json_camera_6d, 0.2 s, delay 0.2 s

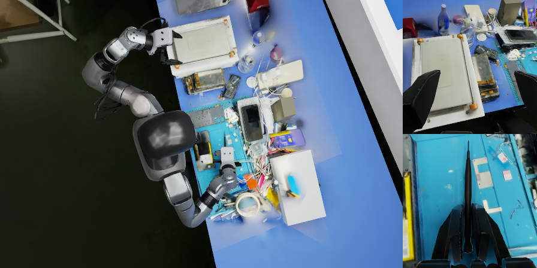R 101 74 1210, -2 -59 81, 100 -4 -1, 9. L -74 -283 967, 83 4 56, 0 100 -8, 82. Camera 1225, -1 -5 -100
{"right": {"position": [0.101, 0.074, 1.210], "rotation": [-0.040, -0.809, -0.586, 0.999, -0.044, -0.008], "gripper": 0.009}, "left": {"position": [-0.074, -0.283, 0.967], "rotation": [0.564, -0.065, -0.824, 0.003, 0.997, -0.076], "gripper": 0.082}}

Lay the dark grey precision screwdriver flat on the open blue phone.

{"right": {"position": [0.092, 0.078, 1.193], "rotation": [-0.043, -0.813, -0.580, 0.998, -0.055, 0.003], "gripper": 0.000}, "left": {"position": [-0.074, -0.283, 0.967], "rotation": [0.564, -0.064, -0.823, 0.003, 0.997, -0.076], "gripper": 0.082}}
